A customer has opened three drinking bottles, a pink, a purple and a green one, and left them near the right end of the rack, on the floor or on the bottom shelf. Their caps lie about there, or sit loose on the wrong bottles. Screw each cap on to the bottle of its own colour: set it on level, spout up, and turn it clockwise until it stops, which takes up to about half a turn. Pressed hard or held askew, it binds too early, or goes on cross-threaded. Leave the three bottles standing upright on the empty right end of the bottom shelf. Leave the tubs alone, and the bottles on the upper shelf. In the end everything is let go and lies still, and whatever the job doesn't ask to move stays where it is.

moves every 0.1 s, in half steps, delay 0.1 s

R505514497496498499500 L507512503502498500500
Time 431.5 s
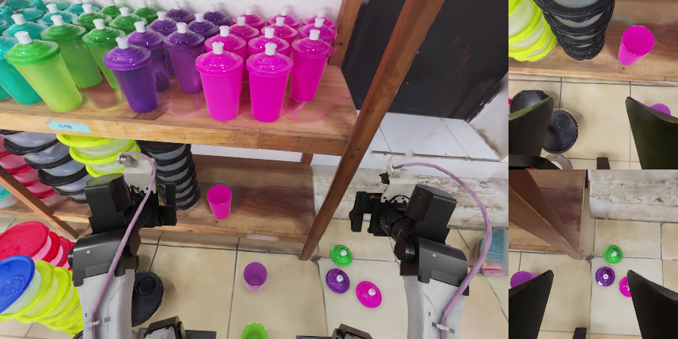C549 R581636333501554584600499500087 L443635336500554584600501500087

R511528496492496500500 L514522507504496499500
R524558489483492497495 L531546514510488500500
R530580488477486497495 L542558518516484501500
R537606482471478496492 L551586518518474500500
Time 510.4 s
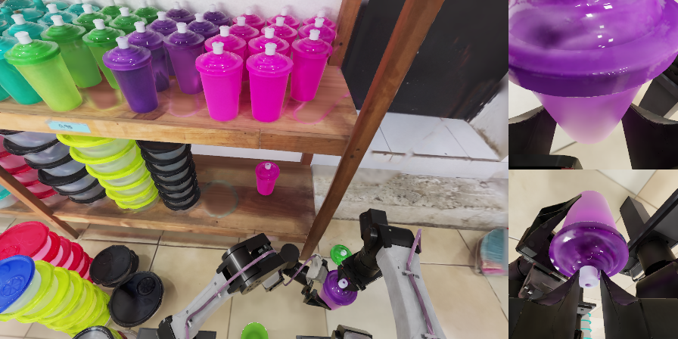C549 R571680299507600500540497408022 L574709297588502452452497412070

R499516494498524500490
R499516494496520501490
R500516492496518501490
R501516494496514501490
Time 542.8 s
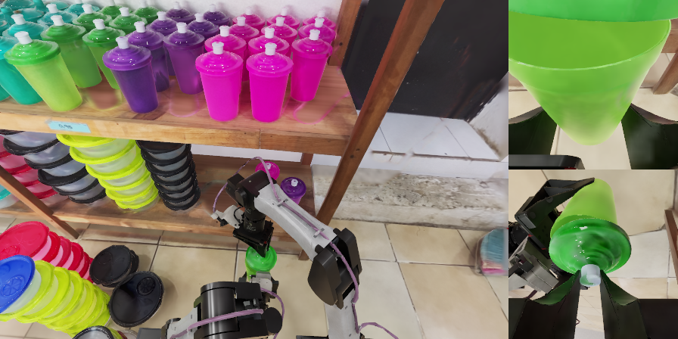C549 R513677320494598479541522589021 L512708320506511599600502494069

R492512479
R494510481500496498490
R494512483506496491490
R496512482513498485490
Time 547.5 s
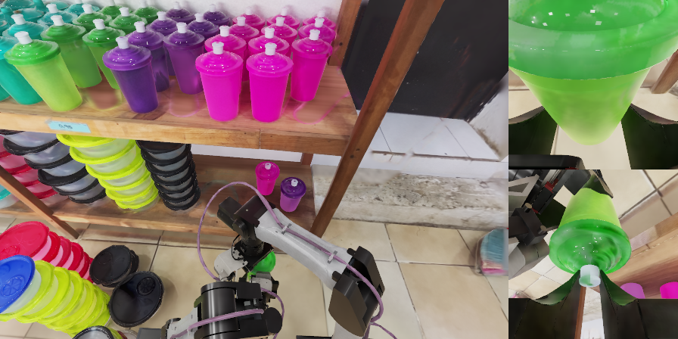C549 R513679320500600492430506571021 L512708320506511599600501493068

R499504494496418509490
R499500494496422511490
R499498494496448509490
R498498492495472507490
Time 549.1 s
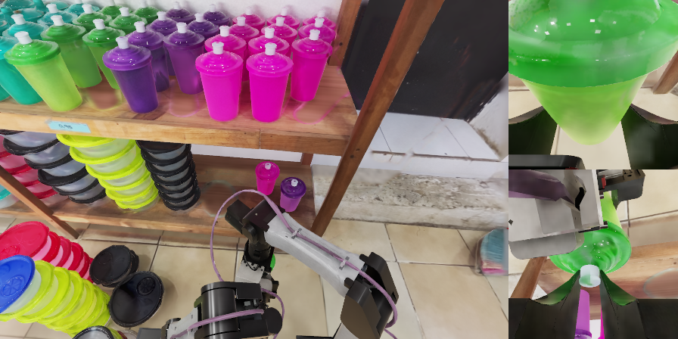C549 R512680319499600490404502527021 L512708320506511599600502494068

hold
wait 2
R498504500502498500506
R498508502506498499500
R498508502
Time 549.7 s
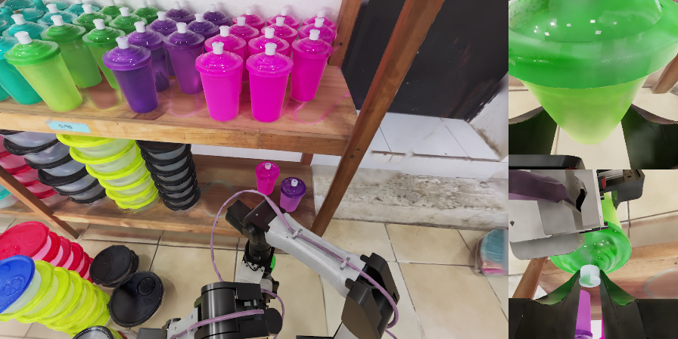C549 R512680319498600490404501528021 L512708320506511599600502493068

R498506502
R498506502
R498506502
R498506502
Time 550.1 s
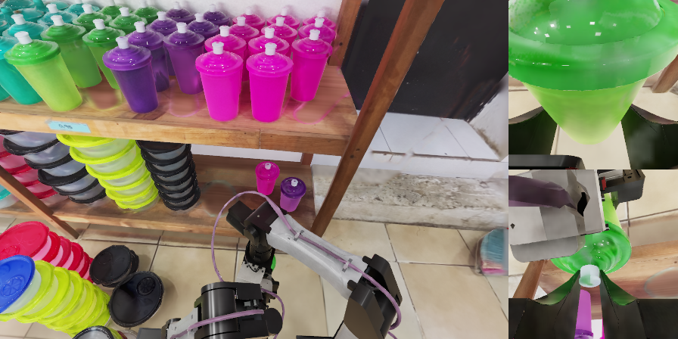C549 R512681319498600491404501528021 L512708320507511599600502493068

R498506502
R498504502
R498504502
R498504502
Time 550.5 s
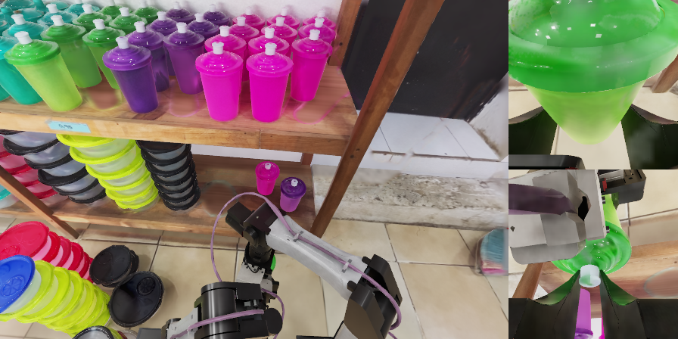C549 R512681319499600492404501527021 L512708320507511599600502493068

R498504502
R498504502
R500504502
R500504502
R500504502
R500504502
R500504502
R500504502
R500504502
hold
R500504502
R501504504497514496500
R503504504495526497500
R501504506497550495500
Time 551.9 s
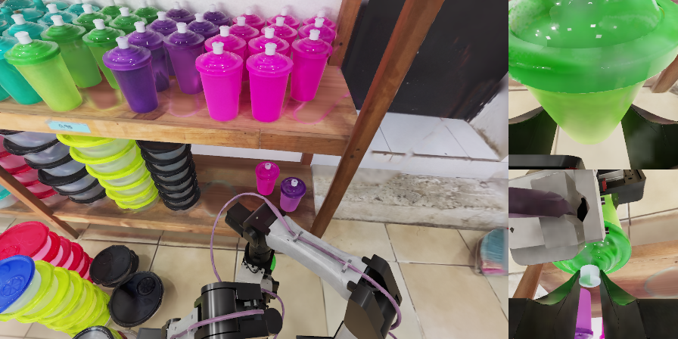C549 R512681319499600492404501529021 L512708319507511599600502493068

R499504506497568495500
R499504504498590492500
R499504504498604492500 L496498501
R499504504498610490500
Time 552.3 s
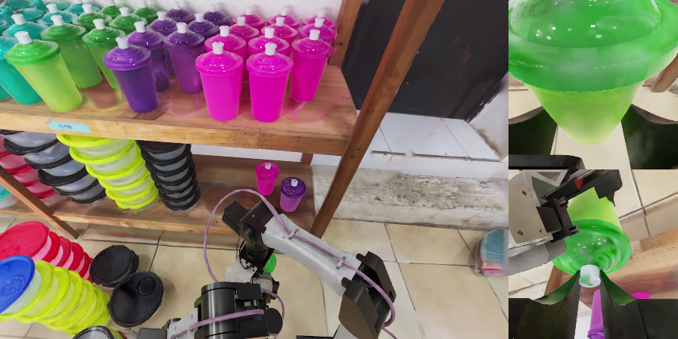C549 R513681319499600492422504562021 L512708319507511599600501493068

R499504504496614491500
R499504504498612492500
R499506504498612492500
R499504504497582495500
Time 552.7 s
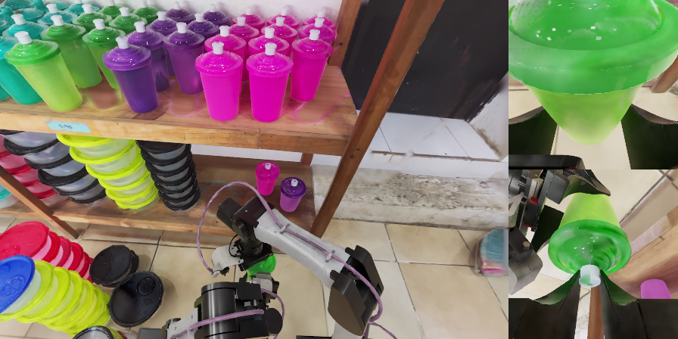C549 R513681319500600493457506590021 L512708320507511599600502493068

R497506507497552496500
R497506507498528498500
R498506509498518498500
R498506509498512498500
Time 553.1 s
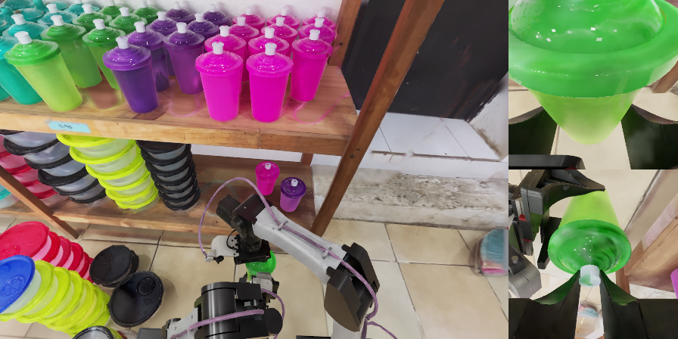C549 R513681318499600493481507598021 L512708320506511599600502493068

R498506509498510500500
R496506511498508500500
R498506509498508498500
R498506511496532499490
R499504513495558497490
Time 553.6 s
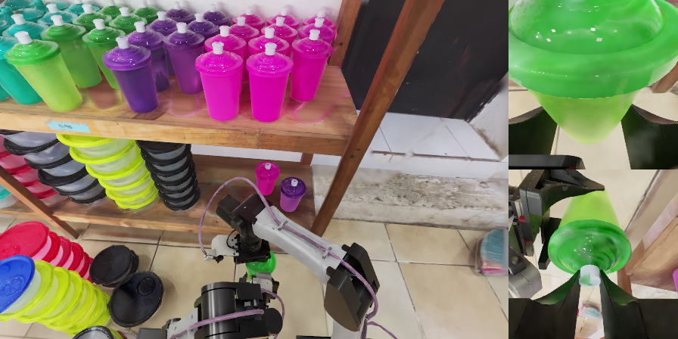C549 R513681318499600493483507598021 L512708320506511599600502493068

R496504511495576495490
R496502511497586495490
R494502511497590495490
R494502511497592495490
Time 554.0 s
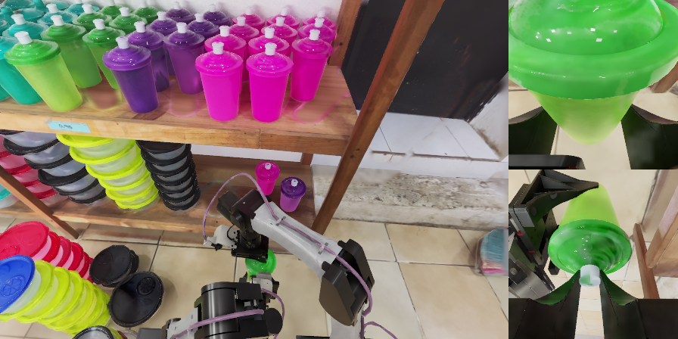C549 R514681318500600492513508599021 L512708320507511599600502493068

R494504511499594494490
R493502514499598496490
R500500500500500500490
R500500500500500500490 L496498501
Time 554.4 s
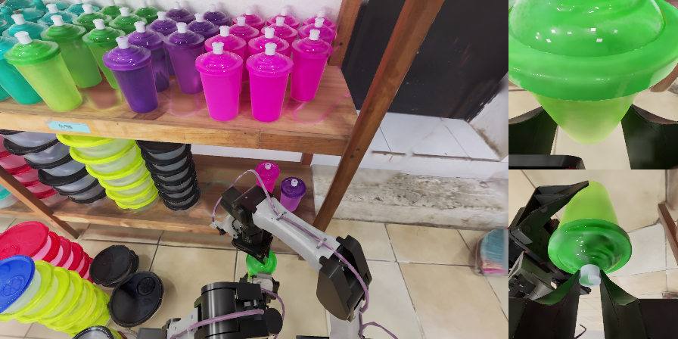C549 R514681317500600491547508588021 L513708319508512599600502492068

R503500504 L496498501
R503500505
R503500505
R503486505
R504474507
R502474510
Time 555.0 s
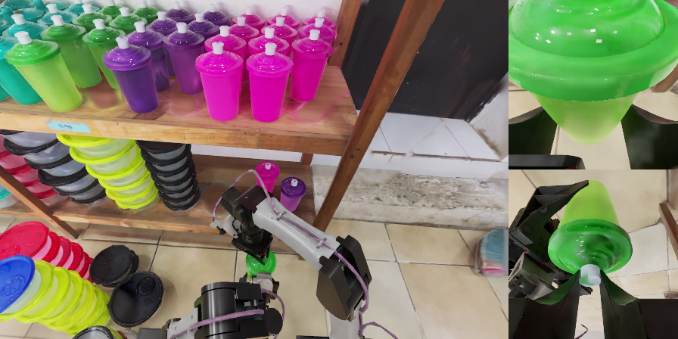C549 R514681317500600491546508589021 L512708320507511599600502493068

R502480510
R502484510
R502484510 L500504500
R502484510 L500504500
R502484510 L500504500
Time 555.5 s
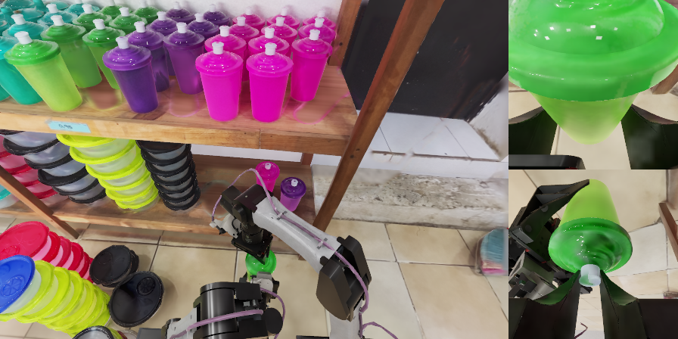C549 R514680317500600490545508589021 L512708320506511599600502494068

R502486510 L500504500
R502486510 L500506498
R502488508 L500506498
R500492508 L500506498
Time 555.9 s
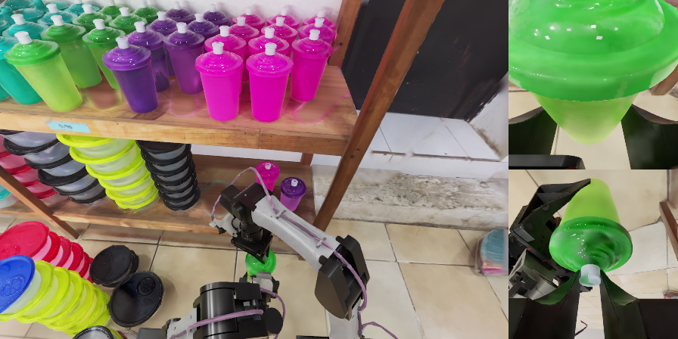C549 R514679317501599490545509589021 L512707320506510599600501494068

R499494506 L500506498
R499494506 L500506498
R501496506 L500506498
R501496506 L500506498
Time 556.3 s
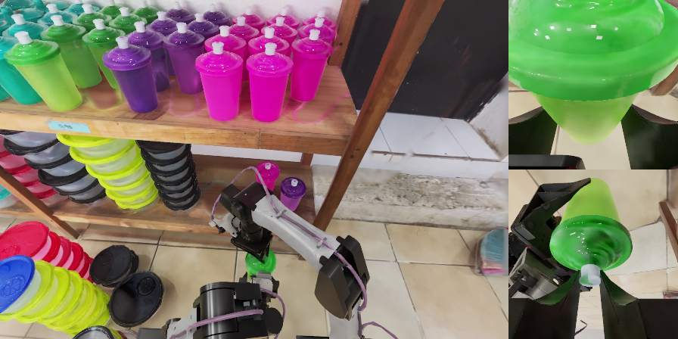C549 R514678317500599490545509589021 L512707320506510599600501494068

R501498506 L500506498
R501514504 L500508498
R500532502 L500506498
R504530499502514498490 L500506498
R505524497501526496490 L502504500
R507520496498550492490
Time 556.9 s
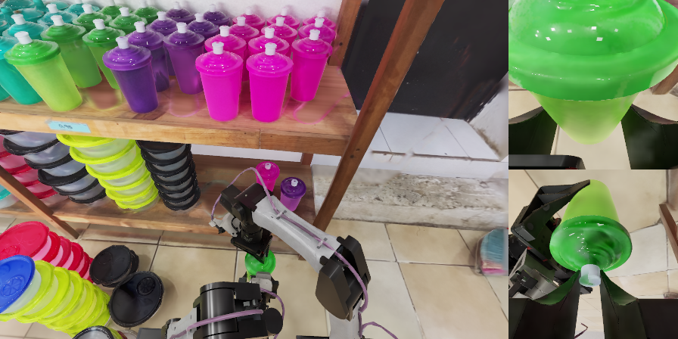C549 R513679317499600491547509588021 L512708320506511599600500494068

R507518496498570492490
R505518497496586491490
R505516495496594491490 L494500501501500506490
R503516495496572491490 L494502501502498508490
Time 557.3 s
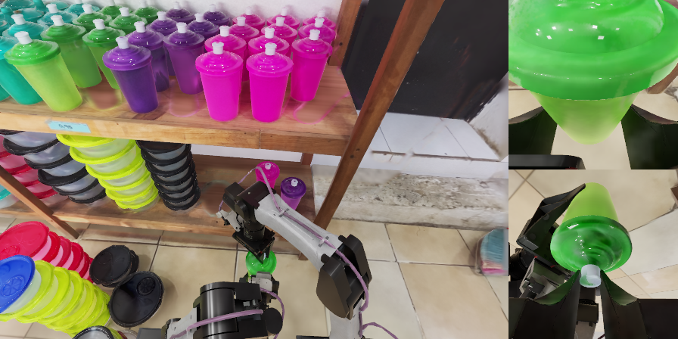C549 R514679317499600491568508573022 L513708320508511599600499492068

R503518495498548492490 L492504500500498508490
R503518495499526494490 L494502499
R505518497499516494490
R507516496499512494490 L504500499
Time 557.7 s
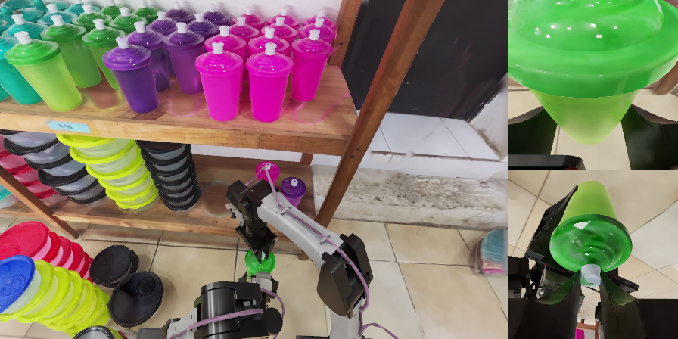C549 R513679317498600491582507557020 L512708320505511599600502494068

R507516496499512494490 L506500499
R507516496499510494490 L506498499
R507512496499508496490 L506496499
R505508495497504496490 L504494501
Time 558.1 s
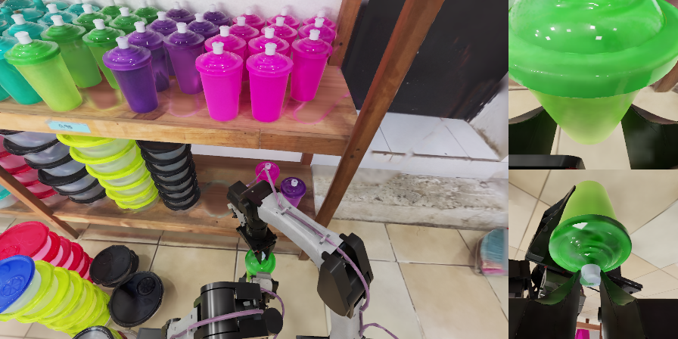C549 R514680317498600491584506553020 L512709319507512599600503493068

R503506495 L502492502
R501504496 L502492502
R502504498 L502492502
R502504498 L500492502
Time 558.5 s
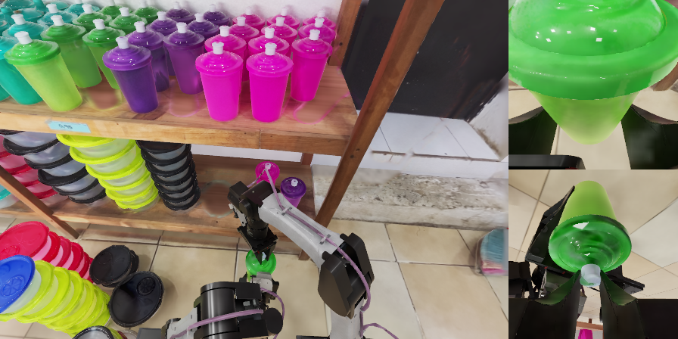C549 R514680317499600491585506552020 L512709319507512599600503493068

R500504498 L500492502
R502510498500494498490 L500494500
R502516500500488500490 L500494500
R504520497498486500490 L500496500
R504522497498486500490
